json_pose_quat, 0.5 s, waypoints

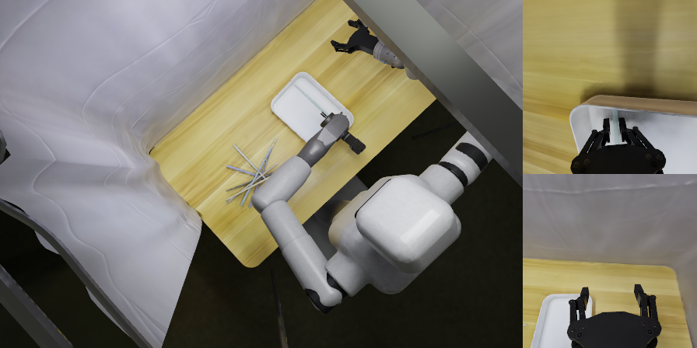R 471 -325 332, 81 8 -58, 12 -99 2, 72. L 287 -210 19, 1 -31 -95, -6 95 -31, 15. Camera 295 177 1457, 3 -3 -100, -68 -73 0
{"right": {"position": [0.471, -0.325, 0.332], "rotation": [0.015, -0.888, -0.057, -0.457], "gripper": 0.072}, "left": {"position": [0.287, -0.210, 0.019], "rotation": [0.001, -0.032, 0.987, -0.157], "gripper": 0.015}}

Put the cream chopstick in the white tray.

{"left": {"position": [0.286, -0.196, 0.089], "rotation": [0.001, -0.033, 0.987, -0.157], "gripper": 0.016}}
